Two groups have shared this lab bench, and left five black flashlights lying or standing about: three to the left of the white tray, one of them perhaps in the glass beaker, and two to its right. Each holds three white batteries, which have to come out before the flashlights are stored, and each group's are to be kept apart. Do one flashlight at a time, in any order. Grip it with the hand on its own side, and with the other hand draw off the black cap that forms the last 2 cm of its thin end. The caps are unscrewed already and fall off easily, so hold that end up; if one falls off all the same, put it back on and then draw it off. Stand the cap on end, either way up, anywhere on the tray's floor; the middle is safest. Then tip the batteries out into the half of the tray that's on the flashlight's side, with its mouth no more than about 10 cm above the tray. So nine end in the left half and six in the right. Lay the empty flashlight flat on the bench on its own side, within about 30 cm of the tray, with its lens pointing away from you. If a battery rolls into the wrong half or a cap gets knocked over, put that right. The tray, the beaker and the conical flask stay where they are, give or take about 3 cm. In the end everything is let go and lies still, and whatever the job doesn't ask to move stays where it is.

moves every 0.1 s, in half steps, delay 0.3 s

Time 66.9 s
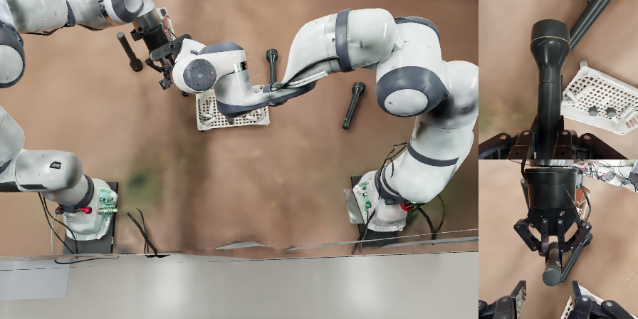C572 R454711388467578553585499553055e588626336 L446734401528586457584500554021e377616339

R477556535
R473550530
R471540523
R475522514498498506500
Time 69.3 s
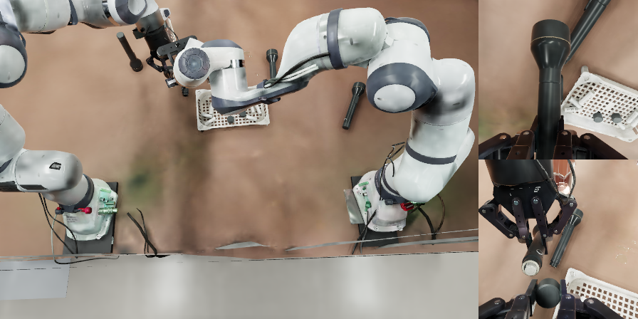C572 R460723391478587544591502541028e586629339 L446736403521589461588500548021e379617339

R593568480467518484490 L494524501540522516490
R588570480466518486490 L491522499541522515490
R584572479468518487490 L491520499541522512490
R581576480467518488490 L491520499542522510490
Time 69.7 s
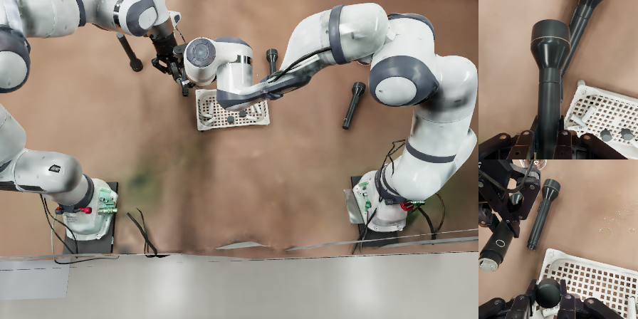C572 R472733392488594533595502531028e588629342 L448741405510596474593500536021e381616337

R577574479467516488490 L490520497540522509490
R558552478474510491490 L490512493530516507490
R550544479476510493490 L490510493526514504490
R543538474476508495490 L490508497525512503490
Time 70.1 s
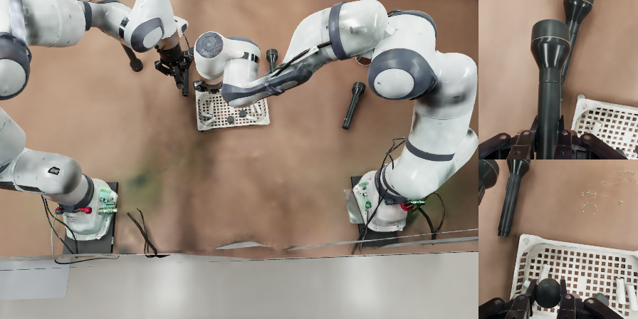C572 R482745393495598521598501521028e590631346 L448745407502600492597500525021e383615334

R541536473478508496490 L488508499525512503490
R537530475481506496490 L489506495520510502490
R534526477482506497490 L491504491519508501490
R526520477484504498490 L494500491516506502490
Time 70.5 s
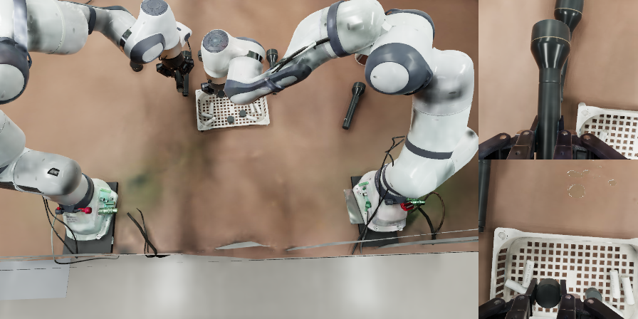C572 R489753393498599511599500514028e591633350 L448747408498600506599501516021e383614332

R523516475486504500490 L494498491514504500490
R522514476486502500490 L494498491513504499490
R520514475486502500490 L494498491511504498490
R519514477486502500490 L494498491511504498490
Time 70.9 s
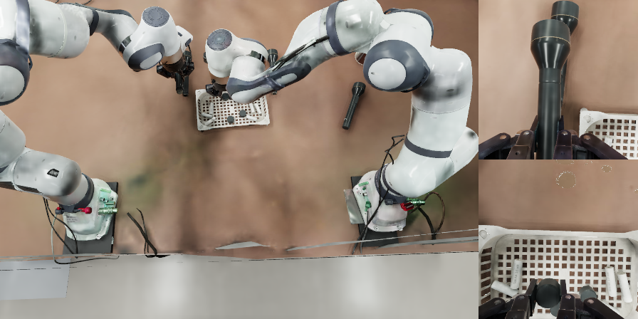C572 R492757393500600507599499511028e591634352 L448749409497599512599501512021e384614331

R519514477487502501490 L494498491511504498490
R516508477488502499490 L494496491508502499490
R514502478490500500490 L494496488507500500490
R511496478492500501490 L494494488506500499490
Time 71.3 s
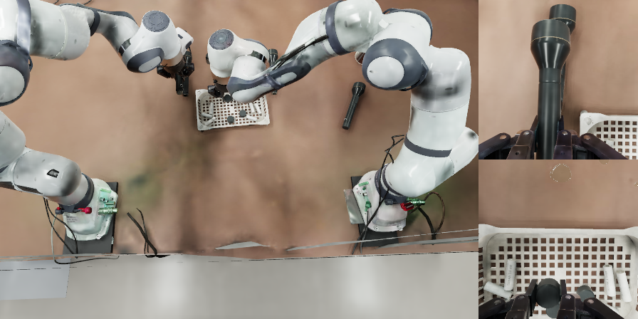C572 R494760393500600505600499509028e591635353 L448749409498599515600501510021e384614331

R511494478492500501490 L495494487
R511494478492500501490 L495494489
R511494478492500501490 L496494492
R510494483493498500490 L496496495
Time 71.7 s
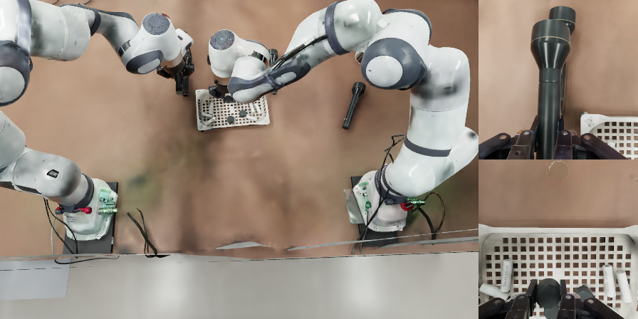C572 R494761393501600504600499509028e591636354 L448750409498599517600501509021e384613331

R510494490
R509494494
R508494496 L502504504
R507492497 L502504504
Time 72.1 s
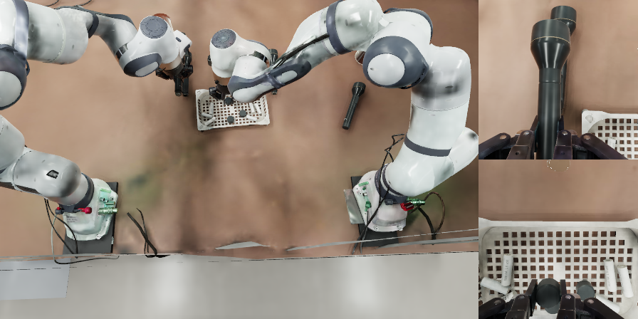C572 R494762391500600500600500509028e592636354 L447749407498598519600500509021e384612328

R506492499 L503504502
R504494501 L503504502
R504496501 L503504502
L503504502
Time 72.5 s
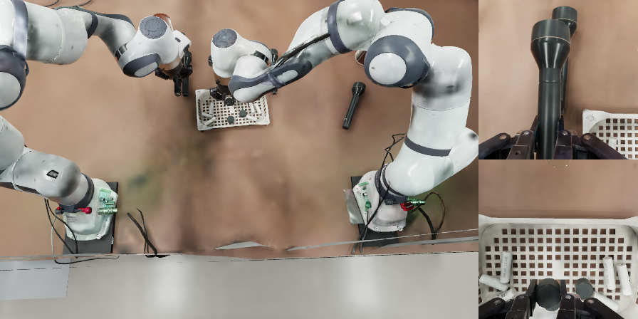C572 R495761390500600499600501510028e592635354 L446748407498598519600500509021e383612328

L503504502
L503504502
L503504502
L503504502
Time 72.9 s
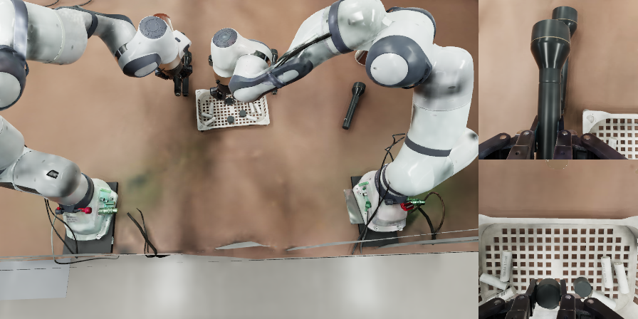C572 R495760390500600500600500510028e593635354 L446748407498598519600500509021e383612328

L505502503
L505502503
L505500503
hold
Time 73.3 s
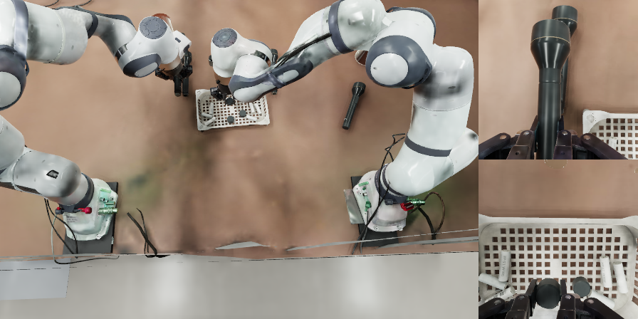C572 R496761390500600499600500510028e593635354 L446749407498598519600500509021e384612328

hold
hold
hold
hold
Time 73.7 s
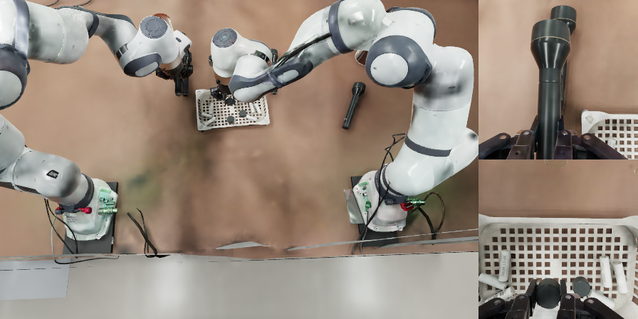C572 R496761390500600499600500510028e593635354 L447749408498598519600500509021e384613329

hold
R496526502
R494550501
R493570500
R488584496
R483578500
R480568503
R480546508504500505490
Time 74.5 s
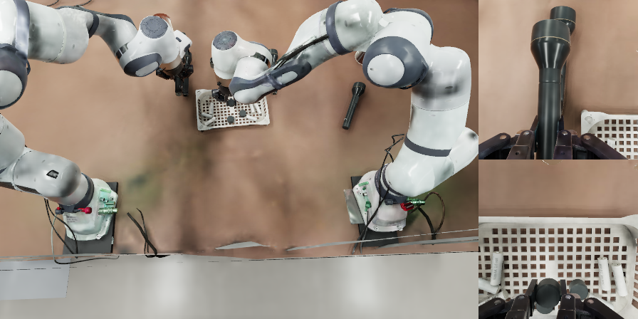C572 R497765390502600499600498509028e592636354 L447749408498598519600500509021e384613329

R477528511506500505490
R477516511506500505490
R479512509506502505490
R480512508505502503514
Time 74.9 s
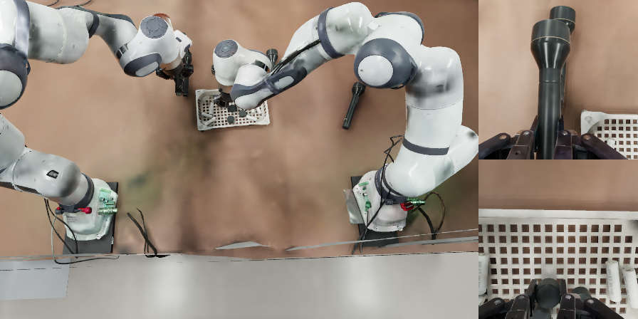C572 R498773389502600497599498510028e589640356 L447749408498598519600500509021e384613329

R481514509505502503511
R484492506503500502511
R488468503
R505438503500500503507 L513500499503500500490
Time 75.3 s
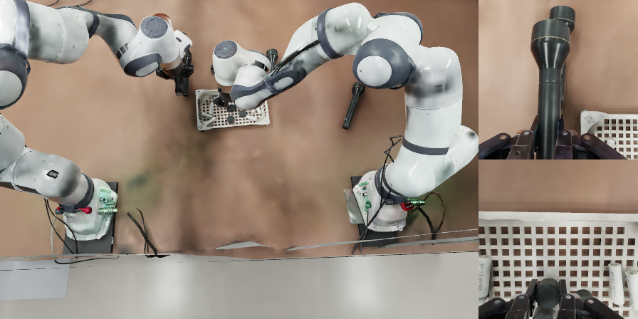C572 R497773389502600499600498510032e589640356 L447749408498598519600500509021e384613329

R523414502500500500507 L530502502506500502490
R541396498498500499507 L546504501507500500490
R547414492 L542504503
R574436482495502497510 L555510505507498500490
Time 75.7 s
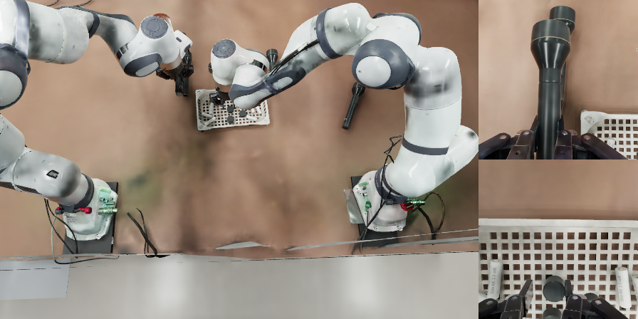C572 R494771391499600501600500510042e589640356 L448749408498598519600500509021e384613329

R595460474491504496510 L566514511512498501490
R615472470489508495507 L582522512514498500490
R623474470490508497500 L594528513516500502490
R624472471491508499500 L596534514518498503490
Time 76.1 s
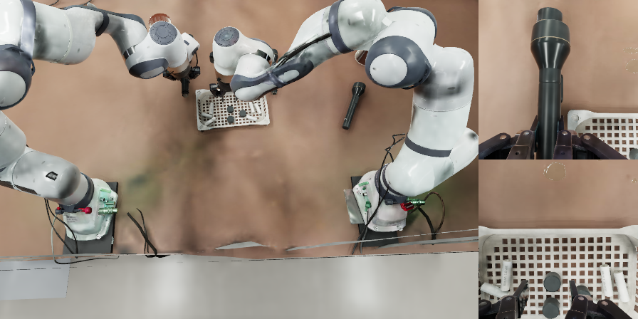C572 R497760393499600502600501507053e594634353 L454749407498597524600500509021e386614330

R624470471493508500500 L593538518520498502490
R624470468494508501500 L592544519525498503490
R624470468494508501500 L589548520529498501490
R624472468494508501500 L572546517533498502490
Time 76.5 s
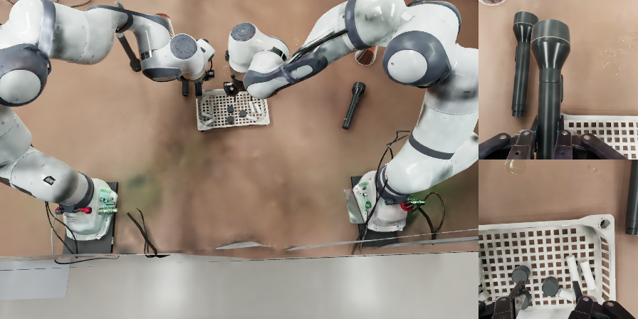C572 R510758392501600498600499502057e601627351 L467751407497594533600500509021e392618335

R624472468494510501500 L554542514535498503490
R623474470494510501500 L533528512532500503490
R621474471497508500500 L517514510528500503490
R621476471497508500500 L504502508523500502490
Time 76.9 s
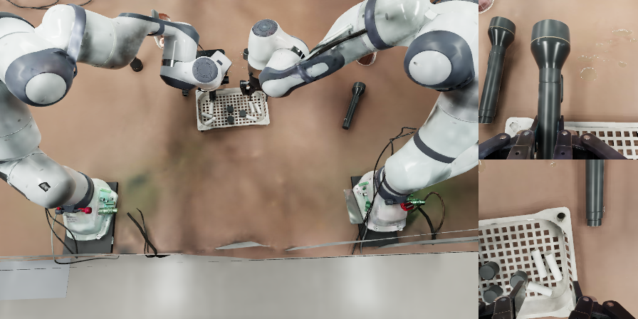C572 R525756390500600495600500496057e608620345 L479757408495588547600500509021e401623338

R621478471497508500500 L494496508522498501490
R620478473497508500500 L489492505519500501490
R622480474499508502500 L484492498519500501490
R621480476500508500500 L479492492520500502490
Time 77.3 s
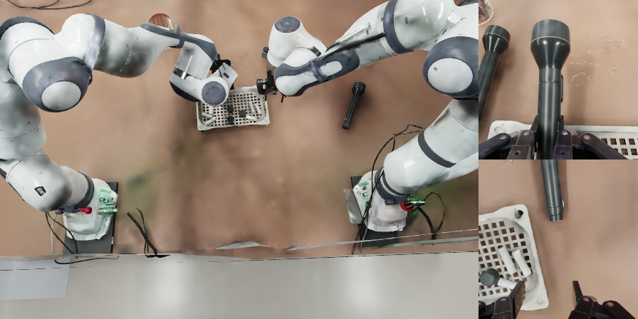C572 R539754389500600491600500490057e614615337 L482759409494580559600500509021e407626337

R621482476500508500500 L475490487522500504490
R622484477500508500500 L473482483524500505490
R621484479500510500500 L474476481526500504490
R623486480500510500500 L474464479529500504490
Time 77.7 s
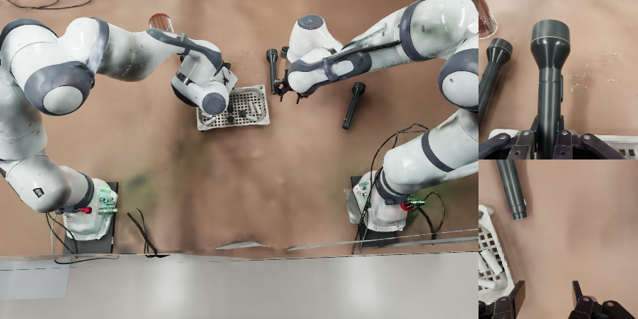C572 R554753387498599489599500485057e618611328 L482758411494573568600499510021e409626335

R623486480498510499500 L475454477531500505490
R622488477497508500500 L476442478528500505490
R621490476497508500500 L476434483524500505490
R620490473496510499500 L451448489503502502490
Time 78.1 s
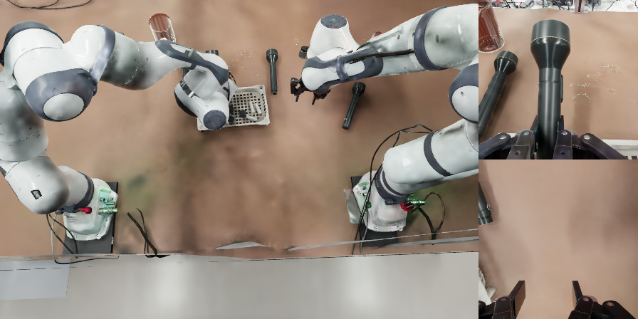C572 R568752386497599488598500480057e621608320 L481755410492562578599499510021e411626332

R619492472494510501500 L422468496486504500490
R616492472494510501500 L394486500470504501490
R614494471494510501500 L376500502460506501490
R610498473494510501500 L371508498457506501490
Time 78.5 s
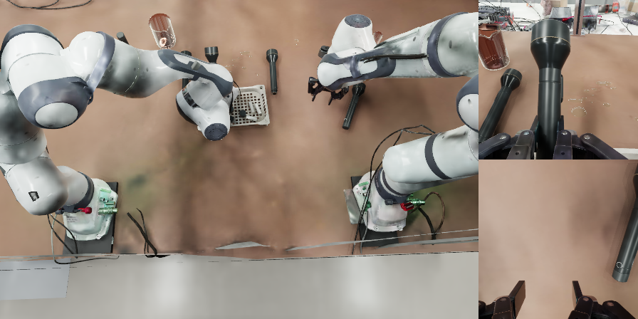C572 R583752385497599487597500475057e623607314 L480748408492554584599499510021e410623329

R605500474493510503500 L373512492456506500490
R596502476493508503500 L380520483457506501490
R588504477493508503500 L386526480458506500490
R577508479494506501500 L393532477460506501490
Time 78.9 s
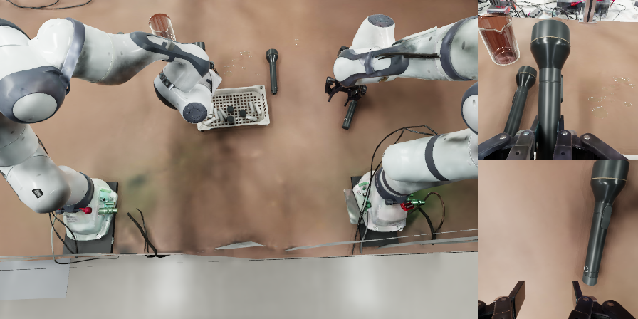C572 R598752385496599485595500469057e625607310 L467748412494565575600499509021e400618328

R568508480494506501500 L399538477461506499490
R557510482 L406546477462506498490
R552512486496502499500 L412552479464506496490
R539510486 L425564481465506497490
